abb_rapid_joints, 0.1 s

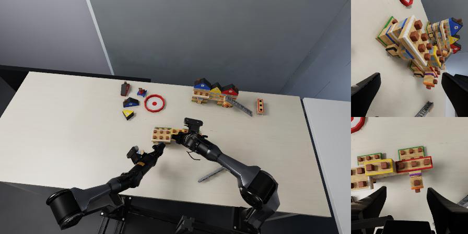R joints 60 103 -82 -21 59 71, 292 -3 172, 45 0 -89, -15 -99 -7, 69. L joints -52 61 -13 -51 -21 -35, 238 144 119, 78 -38 -50, 29 -49 82, 97. Camera -120 43 1056, 51 3 -86, 10 -99 3
T_ROB_R: MoveAbsJ [60.5,102.9,-81.6,-20.9,59.3,71.2], vmax, fine, tool0;
T_ROB_R: g_MoveTo 68.5;
T_ROB_L: MoveAbsJ [-51.6,60.6,-13.3,-50.7,-21.4,-35.2], vmax, fine, tool0;
T_ROB_L: g_MoveTo 97.4;

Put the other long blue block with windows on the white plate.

T_ROB_R: MoveAbsJ [58.8,96.7,-72.1,-18.7,56.4,78.6], vmax, fine, tool0;
T_ROB_R: g_MoveTo 65.1;
T_ROB_L: MoveAbsJ [-42.9,54.5,-12.8,-45.8,-10.3,-42.2], vmax, fine, tool0;
T_ROB_L: g_MoveTo 97.0;
